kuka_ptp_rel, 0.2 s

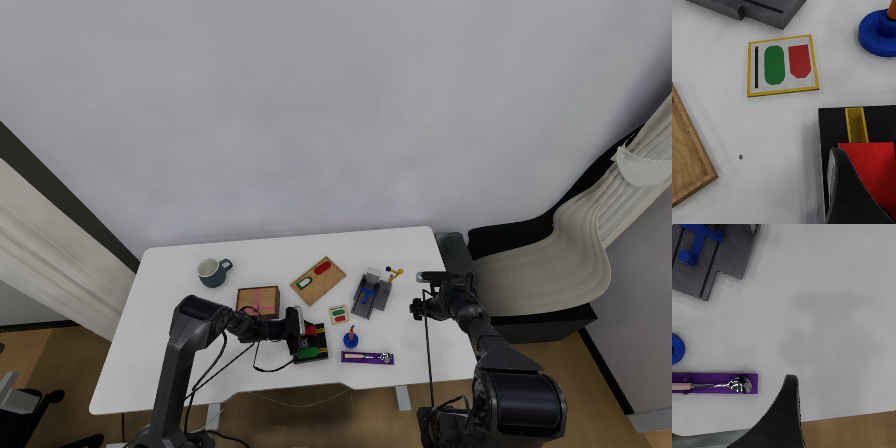R joints -10 82 -39 1 36 -3, 266 -340 232, 25 -3 -97, -10 -99 1, 72. L joints -22 144 -58 61 -44 0, 314 10 42, 14 -75 -65, -99 -9 -11, 29. Camera -44 -66 1058, 61 -4 -79, -9 -100 -2

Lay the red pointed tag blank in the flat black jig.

R: GRIP(72.8)
L: PTP_REL {A1 -0.01, A2 -0.06, A3 -2.75, A4 7.22, A5 2.43, A6 -8.71}
L: GRIP(22.5)
